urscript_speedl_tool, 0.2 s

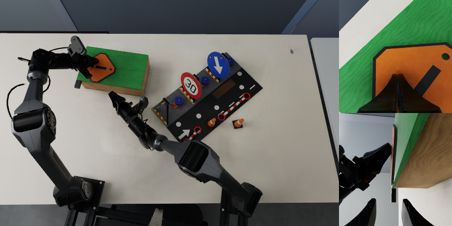R -217 858 344, -65 1 76, 1 100 0, 28. L -303 851 497, 59 69 40, 53 4 -85, 0. Camera 970, 1 95 30, 100 -1 0

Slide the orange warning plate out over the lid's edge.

speedl(in_tool([-0.013, 0.026, -0.002, -0.01, 0.02, 0.05]), a=5) # right
rq_move(184) # right
speedl(in_tool([0.004, 0.010, 0.000, 0.00, 0.01, 0.02]), a=5) # left
rq_move(255) # left
